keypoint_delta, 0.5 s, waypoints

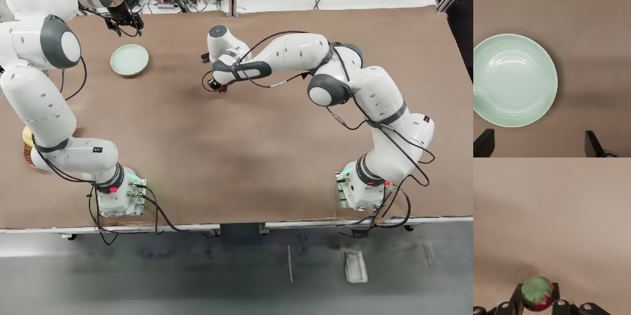R -67 1085 759, 0 100 -3, 91 1 41, 26. L -481 924 938, 0 100 0, 100 0 3, 85. Camera 1131, 0 94 35, 100 0 0

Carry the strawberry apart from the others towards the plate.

R489530508522501515475501492 L500500500
